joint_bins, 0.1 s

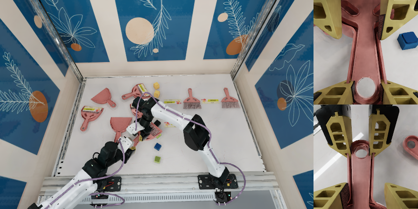R joints 50 130 117 -71 -37 -83, 219 115 105, -42 45 -79, 71 71 2, 38. L joints -38 27 8 -15 5 4, 177 147 73, 59 -58 -56, -70 -72 0, 23. Camera -140 6 974, 55 0 -84, -2 -100 -1

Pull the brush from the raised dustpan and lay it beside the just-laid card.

128 128 128 128 129 128 105 128 128 128 128 128 128 0
